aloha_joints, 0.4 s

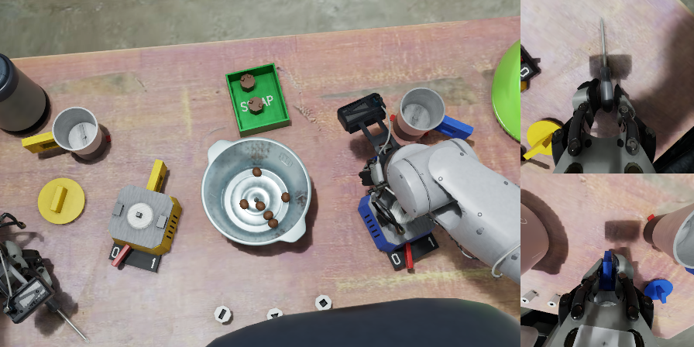R joints -55 -49 37 -96 -42 23 63, 414 -189 67, 30 11 -95, 34 -94 0, 14. L joints 16 -45 42 -50 119 -15 63, 261 396 18, -43 -34 -84, -61 79 -1, 24. Camera 194 27 1082, 22 -2 -98, -9 -100 0
[0.285, -0.789, 0.727, -0.880, 2.074, -0.263, 1.098, 0.20, -0.961, -0.852, 0.640, -1.669, -0.738, 0.410, 1.099, 0.12]

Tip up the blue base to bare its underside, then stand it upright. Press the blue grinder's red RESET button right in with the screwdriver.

[0.288, -0.790, 0.724, -0.878, 2.073, -0.261, 1.087, 0.00, -0.968, -0.867, 0.632, -1.630, -0.740, 0.399, 1.075, 0.00]
